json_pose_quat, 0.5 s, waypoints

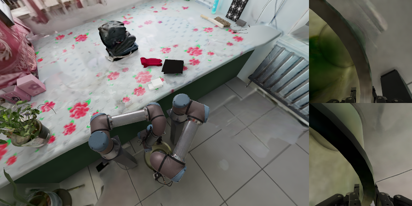R -217 84 -506, 46 43 -78, -78 60 -14, 25. L -3 -111 -495, -33 -18 -93, 78 -60 -16, 26. Camera -400 35 1016, 51 -18 -84, -45 -89 -8
{"right": {"position": [-0.217, 0.084, -0.506], "rotation": [0.324, -0.437, 0.835, 0.086], "gripper": 0.025}, "left": {"position": [-0.003, -0.111, -0.495], "rotation": [0.006, 0.875, 0.446, -0.189], "gripper": 0.026}}

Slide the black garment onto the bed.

{"right": {"position": [-0.216, 0.083, -0.526], "rotation": [0.328, -0.438, 0.833, 0.085], "gripper": 0.000}, "left": {"position": [-0.001, -0.107, -0.517], "rotation": [0.003, 0.874, 0.448, -0.185], "gripper": 0.000}}
